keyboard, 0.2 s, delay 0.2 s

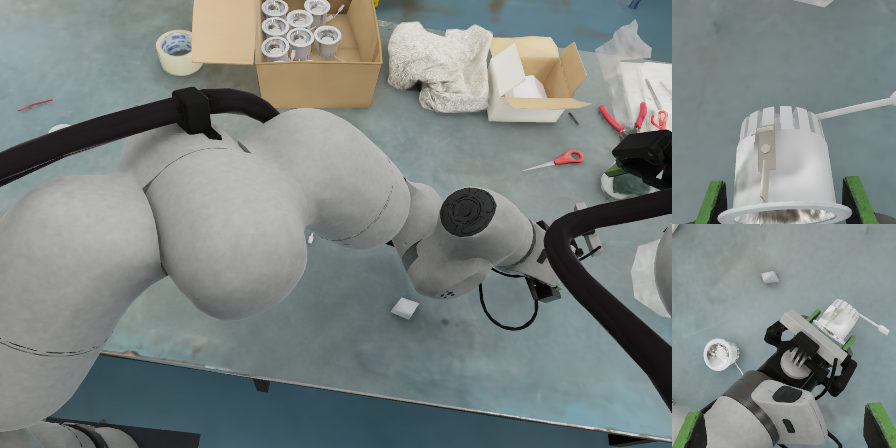R 392 456 306, 6 88 47, 72 28 -63, 86. L 429 766 354, 67 73 11, 15 2 -99, 64. Camera 848, 6 87 49, 100 -7 0

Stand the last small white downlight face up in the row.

L> f1 s1 x40
